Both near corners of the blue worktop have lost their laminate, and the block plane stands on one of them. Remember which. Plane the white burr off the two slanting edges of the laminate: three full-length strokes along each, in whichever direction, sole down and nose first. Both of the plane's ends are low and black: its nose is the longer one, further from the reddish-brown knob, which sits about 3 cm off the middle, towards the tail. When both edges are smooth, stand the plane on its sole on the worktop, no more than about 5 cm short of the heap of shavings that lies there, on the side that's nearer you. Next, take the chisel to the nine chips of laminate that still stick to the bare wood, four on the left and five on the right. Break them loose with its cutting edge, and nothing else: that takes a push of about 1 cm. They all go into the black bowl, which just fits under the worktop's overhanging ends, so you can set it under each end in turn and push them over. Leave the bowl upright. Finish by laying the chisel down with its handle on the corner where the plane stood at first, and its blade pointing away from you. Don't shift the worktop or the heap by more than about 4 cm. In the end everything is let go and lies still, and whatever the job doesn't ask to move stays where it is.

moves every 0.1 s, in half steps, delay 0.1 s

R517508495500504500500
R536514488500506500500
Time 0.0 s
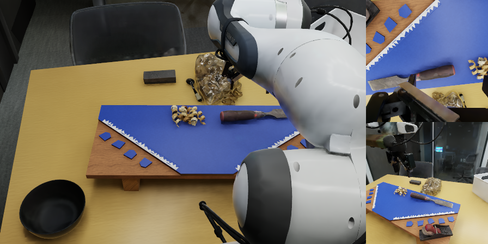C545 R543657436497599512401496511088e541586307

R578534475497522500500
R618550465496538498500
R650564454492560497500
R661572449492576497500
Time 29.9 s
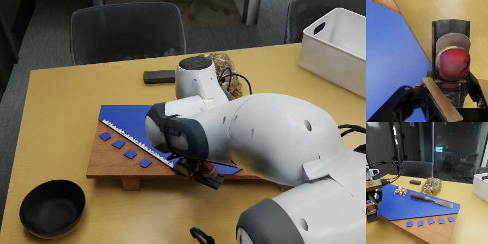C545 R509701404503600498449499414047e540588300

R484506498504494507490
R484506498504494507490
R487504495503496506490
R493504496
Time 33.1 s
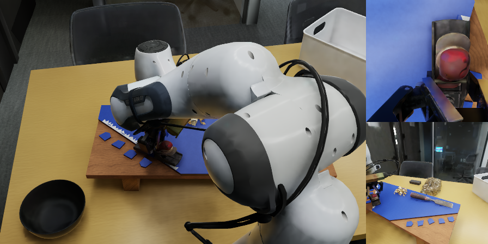C545 R480704427497600500452499412047e532586332

R397516595496504496490
R400516592494504494490
R400516592494504494490
R400516592494504494490
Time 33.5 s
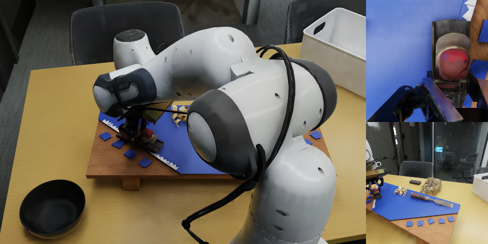C545 R466704439497600501452499412047e527590346

R400516592494504494490
R400516592496504493490
R400516592496504493490
R400516592496506493490
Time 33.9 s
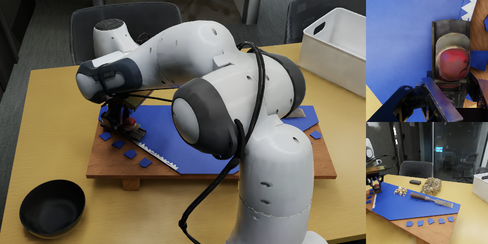C545 R452703450497600501453499412047e521596359

R407518588497506494490
R414518587497506494490
R427520577497506494490
R437520571496506493490
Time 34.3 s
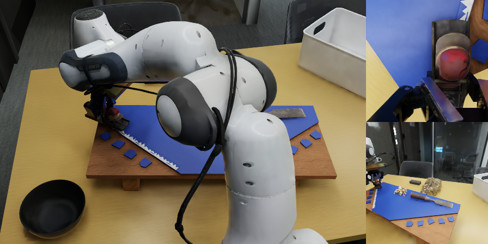C545 R439703460497600500453499412047e514605369

R450518561497506494490
R459518553499506493490
R472494543499506493490
R481470535499506493490
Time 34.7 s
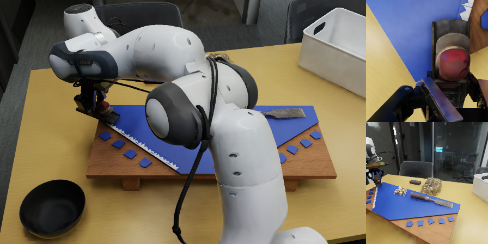C545 R431703466496600499453498412047e509613376

R504466516499508493490
R526472498499508493490
R569482462499506493490
R606484429499506493490
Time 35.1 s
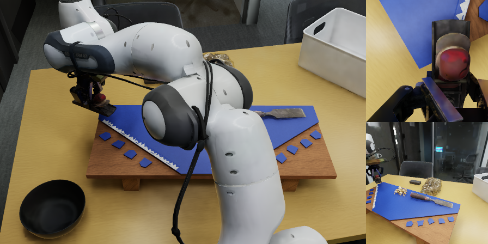C545 R430697468497600499453498412047e509613376

R643484395497506494490
R662484371499506496490
R672486353
R676492346
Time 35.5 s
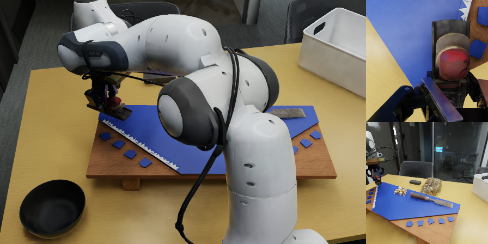C545 R446693458499600498451498413047e517602365

R675496342
R674500343
R672502347
R671502354
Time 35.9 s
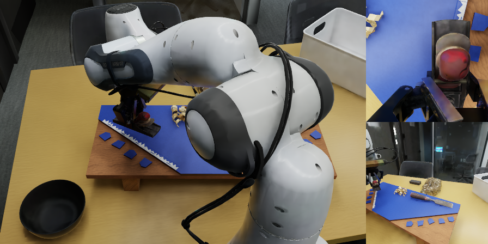C545 R469691439500600497451497413047e528589343

R668504357
R665506360507500502490
R655520369507500502490
R645532376507500502490
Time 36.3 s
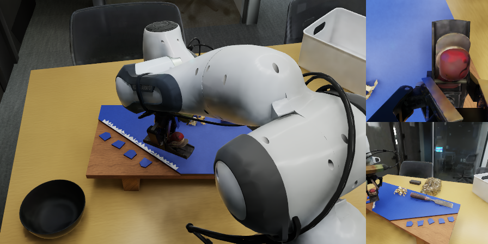C545 R492691419500600496451497413047e536585318

R610546406507500502490
R577556433507500502490
R539548468
R513540493
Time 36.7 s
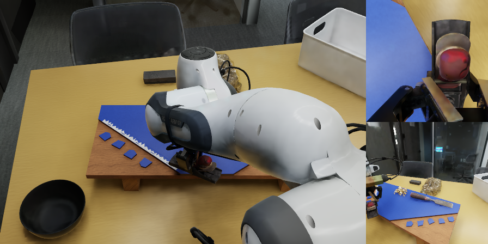C545 R508697405500600497451498413047e542588300

R500526508
R495516515
R495510515
R494510514
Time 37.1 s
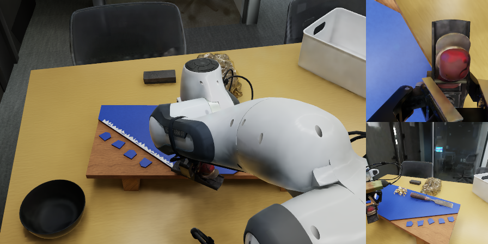C545 R509700404499600499451499413047e542589298

R495508513
R495508513
R495508513
R495508513
R497508511
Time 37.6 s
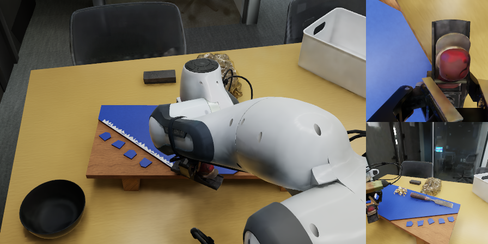C545 R509701404499600500451499413047e542588299

R500504508
R501500507
R501496507
R501494504
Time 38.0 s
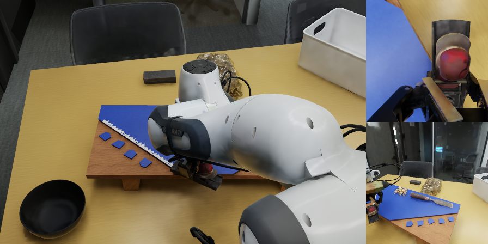C545 R508702405499600499451499413047e541588301

R501496501
hold
hold
R502500496
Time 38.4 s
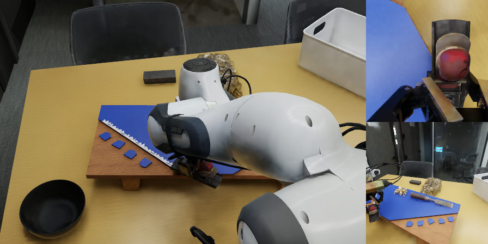C545 R508702406499600500451499413047e541588301

R502500496
R502500496
R502500496
R502500496
R502500496
R502500496
R494510497
R487520498501500499490
R479524507
R470526515
R458524532
R449520543
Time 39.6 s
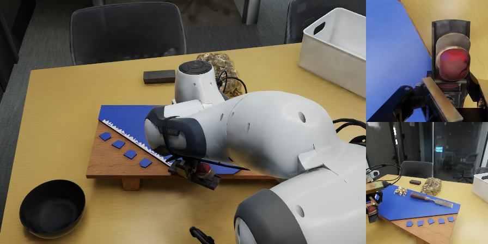C545 R506704406500600499453499412047e540587304

R434516558
R421514567
R409514578
R400514584
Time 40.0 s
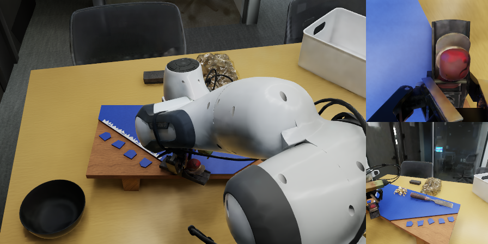C545 R499705411500600500453500412047e537586312

R397514589
R397514592
R399514594
R399514594
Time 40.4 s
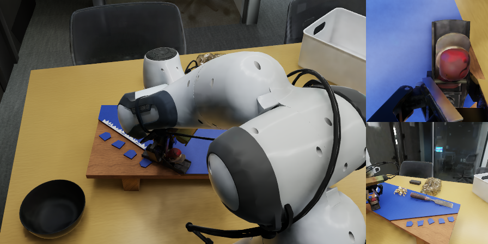C545 R486705421499600499452499412047e533585326

R397514592502504496490
R399514591502504496490
R399514588500504494490
R400514587499504496490
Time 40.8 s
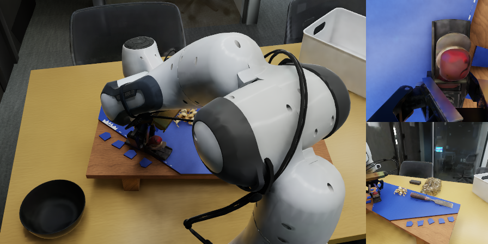C545 R472705433498600501452500412047e529588340

R402514585499504496490
R402514585500504494490
R400514587499504493490
R399514585500504494490
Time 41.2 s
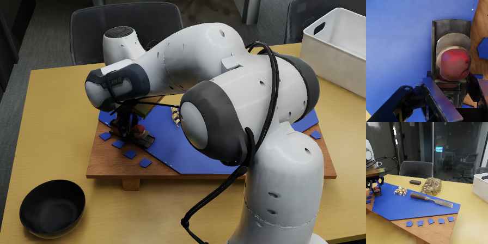C545 R459705444498600500453499412047e524593354

R397512587500504494490
R399512588500506494490
R405512585502506493490
R407512583502506493490
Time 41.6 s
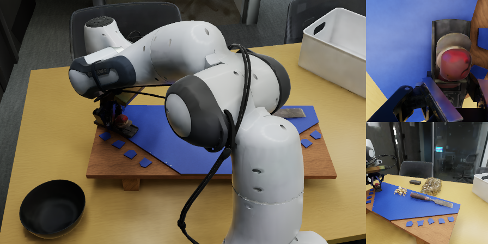C545 R446705455497600499453498412047e518601366

R419512574502504493490
R428512569503504492490
R442510558504506493490
R451510550504506493490
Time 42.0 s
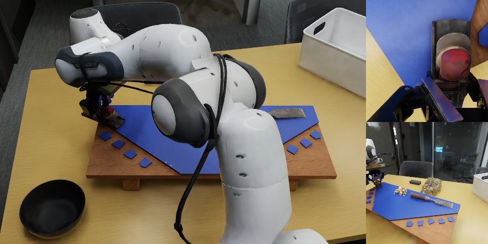C545 R435705463497600498453497412047e512611375

R462486539506506492490
R471462530506504492490
R496458510506504492490
R516462490506504492490
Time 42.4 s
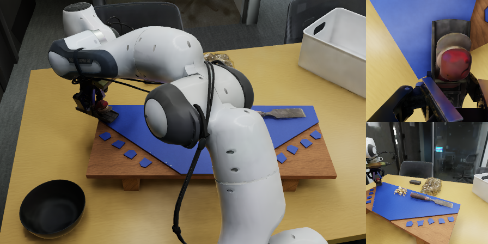C545 R430703468497600498453496412047e509616378

R559472455504504490490
R597472422504504490490
R634474389503504492490
R655472367504504496490
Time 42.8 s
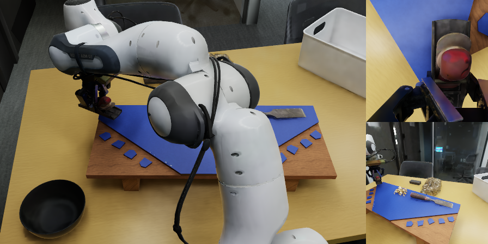C545 R436698465499600498452497412047e512610374

R668476351506502497490
R674482343506502497490
R675488339509502497490
R674492340509502497490
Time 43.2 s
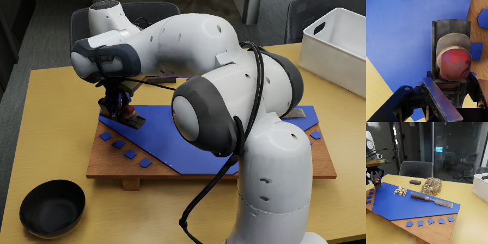C545 R457694449500600496451497413047e523595356

R672494344510502499490
R672494350508502500490
R671496354510500502490
R666500358510500502490
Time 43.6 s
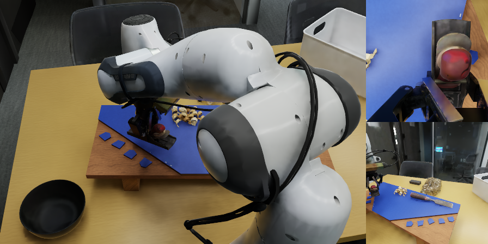C545 R480693428501600495451497413047e532586331

R656514365511500503490
R645528373511502503490
R610544401511502503490
R575552428511502503490
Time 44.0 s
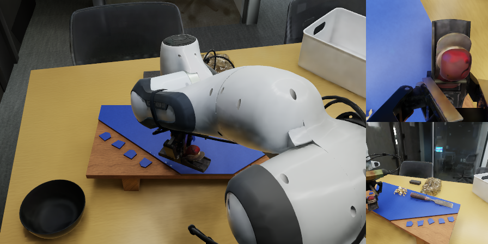C545 R502695410502600495451497413047e538586309

R535548464511500503490
R509538489508500503490
R497524506508500503490
R491516511507500504490
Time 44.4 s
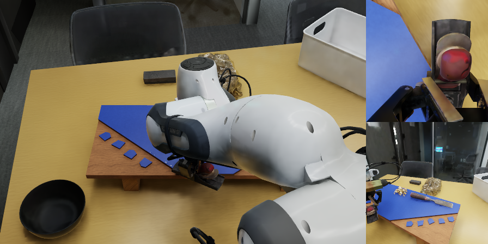C545 R509701403502600497451498413047e541588299

R490510512506500503490
R491510508
R491510508
R493508507
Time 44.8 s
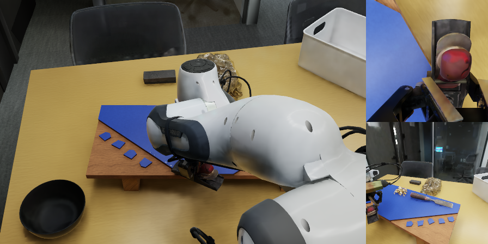C545 R509702404501600498451499413047e541588300

R493508507
R493508507
R494506506
R494506503
R494504500
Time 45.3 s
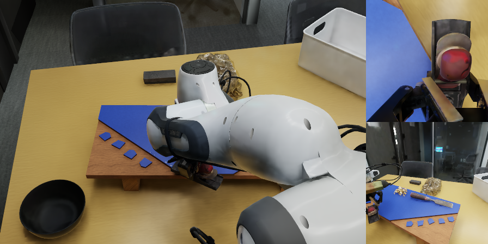C545 R508702405501600500451500413047e541588300

R497500500
hold
hold
hold
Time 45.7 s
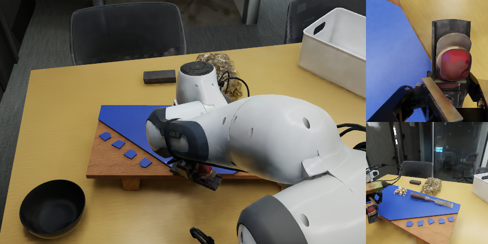C545 R508703405500600500451500413047e541588301

R496506504
R491512508
R481516515
R475520521
R462518530
R452514540
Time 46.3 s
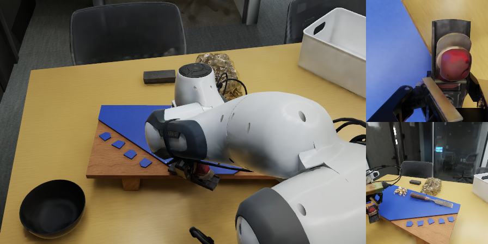C545 R506705406500600501451501413047e540587304

R438510554
R426510562
R415510573
R408512580
